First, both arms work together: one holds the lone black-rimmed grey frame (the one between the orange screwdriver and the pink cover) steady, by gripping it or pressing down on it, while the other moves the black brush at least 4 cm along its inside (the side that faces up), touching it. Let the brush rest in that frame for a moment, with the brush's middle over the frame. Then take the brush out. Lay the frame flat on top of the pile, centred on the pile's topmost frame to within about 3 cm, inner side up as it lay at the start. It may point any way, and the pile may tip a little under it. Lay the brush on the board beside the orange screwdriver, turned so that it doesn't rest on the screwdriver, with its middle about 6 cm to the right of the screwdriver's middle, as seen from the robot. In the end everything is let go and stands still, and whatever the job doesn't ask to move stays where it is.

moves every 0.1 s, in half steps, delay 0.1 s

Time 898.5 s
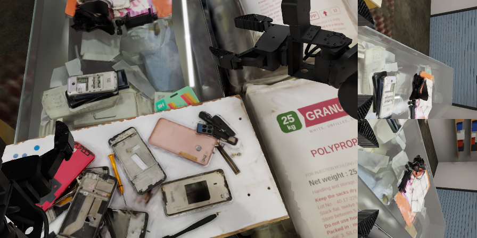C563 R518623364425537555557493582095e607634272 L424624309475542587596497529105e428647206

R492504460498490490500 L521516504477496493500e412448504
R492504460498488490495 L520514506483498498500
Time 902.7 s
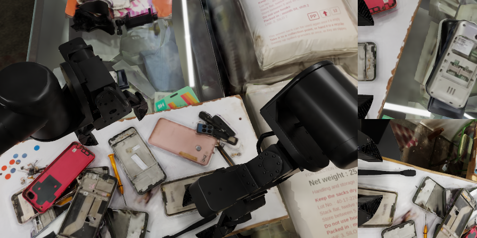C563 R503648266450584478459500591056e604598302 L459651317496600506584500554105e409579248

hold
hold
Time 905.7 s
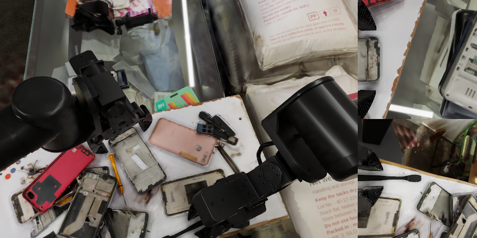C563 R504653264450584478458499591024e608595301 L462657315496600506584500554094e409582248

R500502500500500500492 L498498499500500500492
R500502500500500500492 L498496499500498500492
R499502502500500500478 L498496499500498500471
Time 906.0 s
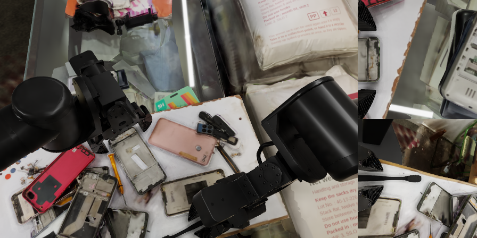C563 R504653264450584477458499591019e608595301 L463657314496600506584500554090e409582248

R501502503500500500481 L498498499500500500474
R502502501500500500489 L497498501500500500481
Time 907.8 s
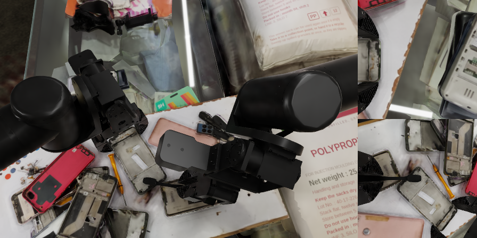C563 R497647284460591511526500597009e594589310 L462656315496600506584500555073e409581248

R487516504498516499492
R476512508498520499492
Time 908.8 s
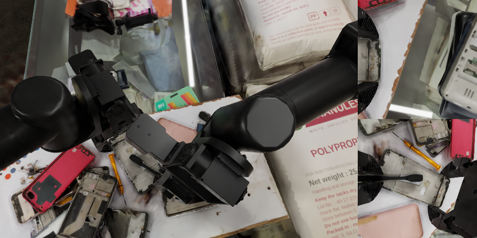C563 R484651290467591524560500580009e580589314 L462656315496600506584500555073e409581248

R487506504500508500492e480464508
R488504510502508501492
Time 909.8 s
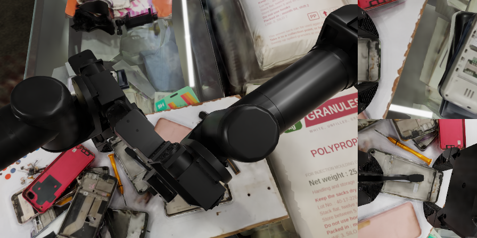C563 R481652292470591527567500575021e575582316 L462656315496600506584500555073e409581248

R498500499500500500507
hold
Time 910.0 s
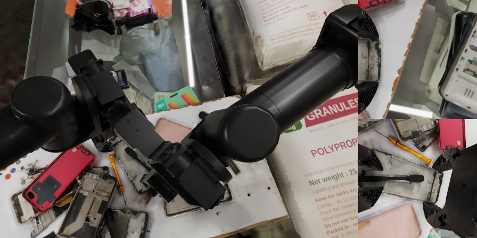C563 R481652292470591527567500575027e574582316 L462656315496600506584500555073e409581248

hold
hold
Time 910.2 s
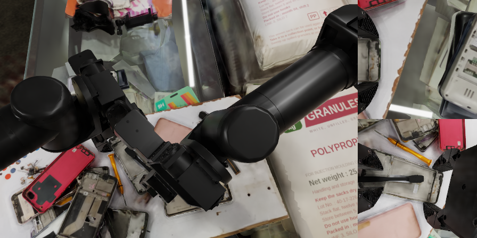C563 R480652292469591527567500574027e574581316 L462656315496600506584500555073e409581248

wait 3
R499502502
hold
Re500478500
Re500478500
R504502500
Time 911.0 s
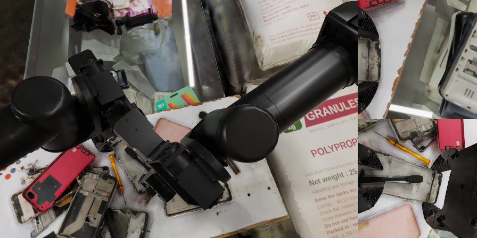C563 R480652292469591528567500574027e574580316 L462656315496600506584500555073e409581248

R504502497
hold
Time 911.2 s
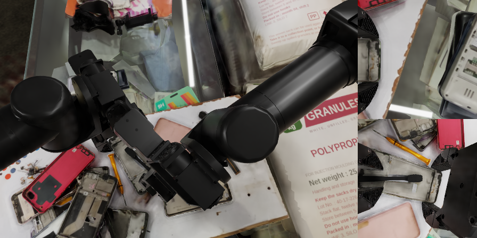C563 R480652292469591528567500574027e574580316 L462656315496600506584500555073e409581248

hold
hold
hold
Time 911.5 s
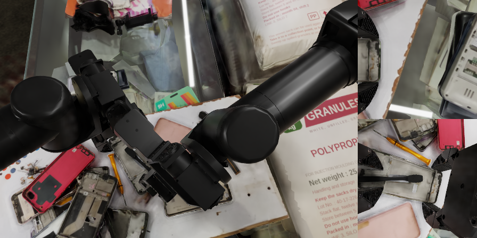C563 R481652292469591528567500575027e574580316 L462656315496600506584500555073e409581248

hold
hold
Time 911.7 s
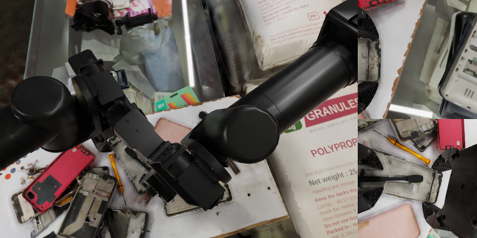C563 R481652292469591528567500575027e574580316 L462656315496600506584500555073e409581248

R500500500500500500473
R500500500500500500473
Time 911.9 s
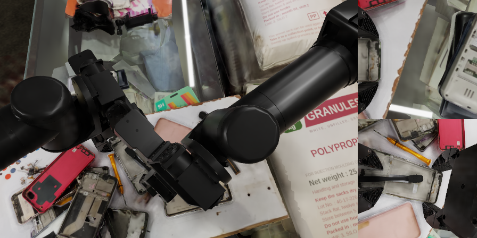C563 R481652292469591527566500575014e574579316 L462656315496600506584500555073e409581248

R501502503500500500482
R501500503500500500492
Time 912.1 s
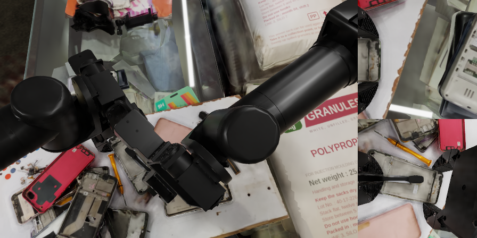C563 R481652292469591527566500575009e574579316 L462656315496600506584500555073e409581248

R501500503500500500492
R499500502500500500492
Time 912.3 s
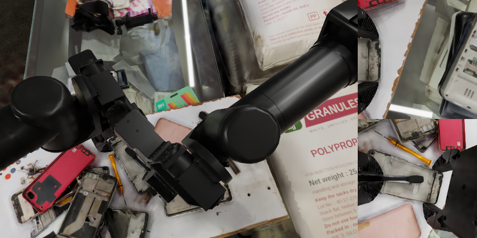C563 R481652292470592527566500575009e575579316 L462656315496600506584500555073e409581248

R504480502
R509460505
R522456514
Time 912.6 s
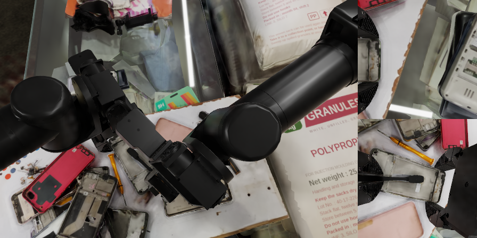C563 R484649292471592526566500575009e577577315 L462656315496600506584500555073e409581248

R536468518e555464486
R546482519e564468481 L500482500
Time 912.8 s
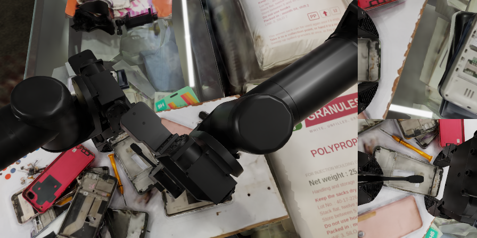C563 R487647293470592526566501575009e581575314 L462656315496600506584500555073e409581248

R552488522 L502462501
R543492518 L502436505
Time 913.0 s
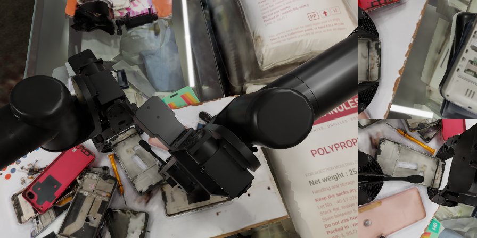C563 R492646295470592526566500575009e588573312 L462654314496600505584501555073e409580248

R531492514 L503424506
R514494507 L502448505
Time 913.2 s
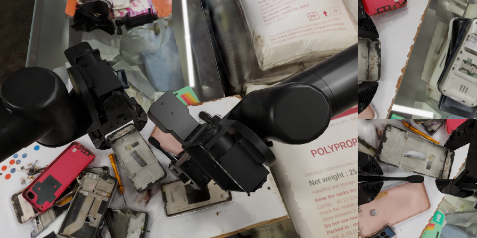C563 R496646296470592526566500575009e593573311 L463647314496600505584501555073e409577248

R502494505 L488470485503508499490
R496494503 L474478459500516500490
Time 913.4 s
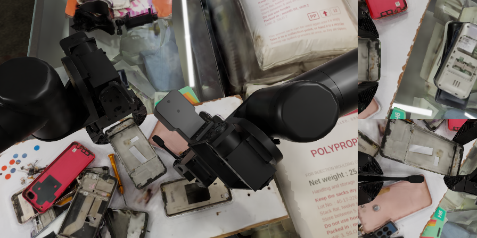C563 R497646296470592527567500575009e594573310 L462644313496600506585500552073e407576246

R496494503e498484499 L463482449500518500490
R495494502e498482499 L464490443500522500490
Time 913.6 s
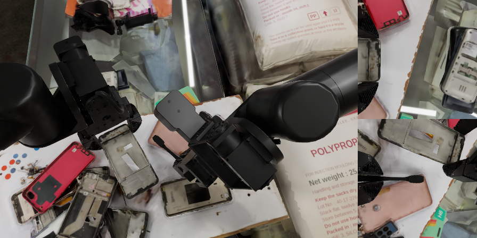C563 R497646297470592526567500575009e594572310 L458643308497600506588500547073e404575242

R496494503 L464496443500522500490
R496496500 L463498445502520501490
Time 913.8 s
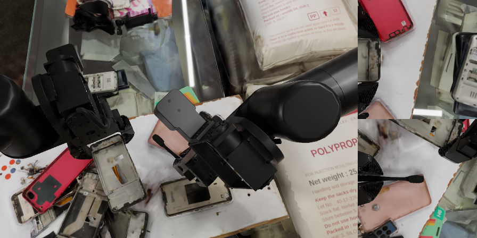C563 R497646297470591527567500575009e594571310 L455643301497600505592500539073e400575237

R497498501 L461500444502522501490e468478445
L463502445500522500490e473472448
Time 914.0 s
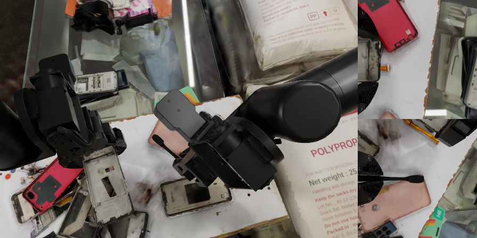C563 R497645297469591527566500575009e594571310 L451643296498600506595499531073e396574231

R478500500500508500492 L462512451501518503490
R457502496500516500492 L468524454502516501490
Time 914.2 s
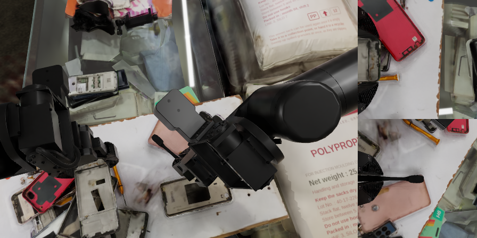C563 R494645297471591529570500572009e590571312 L446645289498600507597500523073e393573225

R441506492500520500492e409484527 L485522472500510500490
R434506493500522500492e399482522 L496514491e500480496
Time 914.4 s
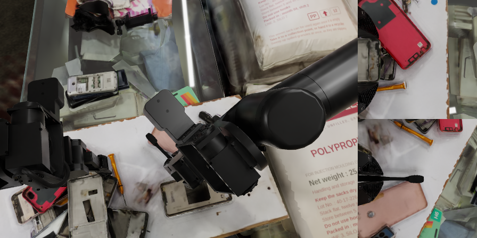C563 R487646296473591531575501566009e580569314 L445647287499600507598500521073e392572223

R458504499501512498492 L500506500e505470503
R465508498500510500492 L495498502
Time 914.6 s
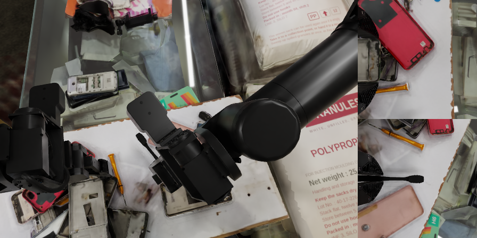C563 R483646296474591532578500563009e574569315 L445648287499600507598500520073e393571223

R462512499500512500492
R463512494500510500492e437478499
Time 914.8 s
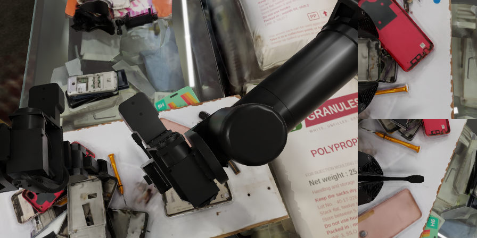C563 R479647295475591532581501559009e568568316 L445648287499600507598500521073e393570223

R471508499500508500492e450466497 Le505478503
R484512505 Le505474503
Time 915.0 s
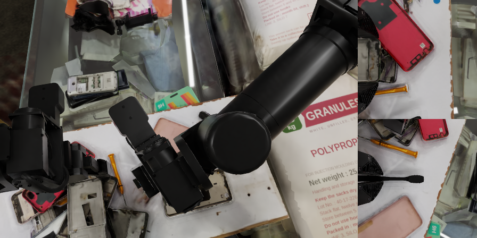C563 R477648294476591533582501558009e565567315 L445648287499600507598499520073e393569223

R493516505 L497498501
R496518503
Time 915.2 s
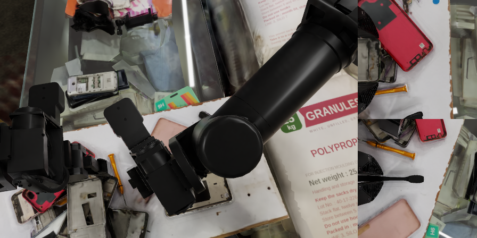C563 R476650295476591533582500557009e562566315 L445648287498600507598500520073e393568223

R497516501e484482496
R496516500e482478495
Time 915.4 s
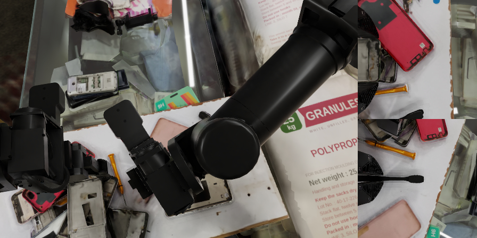C563 R475651294476591533582501557009e561565315 L445647287498600507598500520073e393567223

R497510505 Le504480500
R500510504 Le506478501
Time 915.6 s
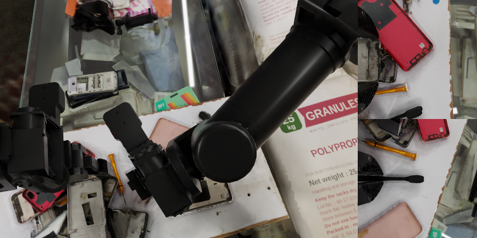C563 R475652294476591533582500557009e560564315 L445648287499600507598500520073e393566224

R500510504
R501508503e493490496
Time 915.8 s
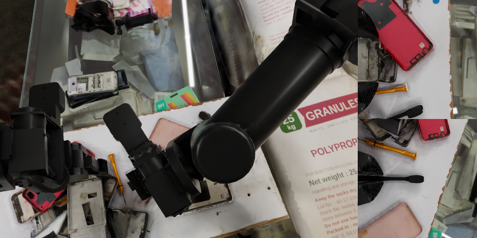C563 R475653295476591533582500557009e559564315 L445647287498600507598500520073e394565224

Re495488497
hold
